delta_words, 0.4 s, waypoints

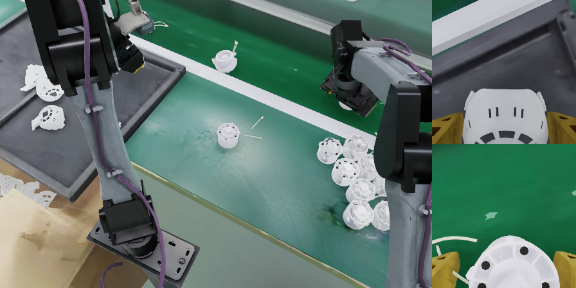R 331 682 578, 36 87 34, 69 -1 -72, 72. L -213 625 661, 29 93 24, 60 1 -80, 61. Camera 698, 0 84 54, 100 0 0

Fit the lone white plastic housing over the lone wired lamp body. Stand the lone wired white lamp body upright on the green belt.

R left 3 up 32 near 6 tipaway 1 open 1 L right 44 up 33 near 45 tipnear 4 tipleft 4 close 6
